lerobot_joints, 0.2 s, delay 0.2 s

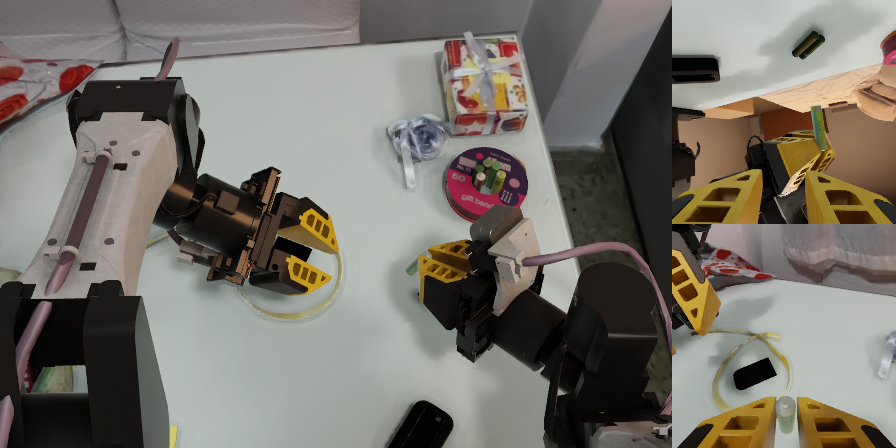R joints -3 86 21 47 -42 -4, 355 -87 126, 74 63 -22, 62 -77 -15, 9. L joints -4 123 101 -83 54 -60, 360 19 140, -21 -79 -57, 92 -36 16, 22. Camera 60 32 786, 46 -4 -89, -9 -100 0
{"right_j1.pos": -3.2, "right_j2.pos": 86.4, "right_j3.pos": 21.2, "right_j4.pos": 47.3, "right_j5.pos": -42.2, "right_j6.pos": -4.0, "right_grip.pos": 10, "left_j1.pos": -4.0, "left_j2.pos": 123.2, "left_j3.pos": 101.4, "left_j4.pos": -83.5, "left_j5.pos": 54.1, "left_j6.pos": -60.2, "left_grip.pos": 23}

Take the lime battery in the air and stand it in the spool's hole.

{"right_j1.pos": -0.9, "right_j2.pos": 87.4, "right_j3.pos": 31.6, "right_j4.pos": 30.7, "right_j5.pos": -3.4, "right_j6.pos": -0.7, "right_grip.pos": 3, "left_j1.pos": 1.7, "left_j2.pos": 108.1, "left_j3.pos": 100.6, "left_j4.pos": -83.4, "left_j5.pos": 39.1, "left_j6.pos": -38.2, "left_grip.pos": 23}
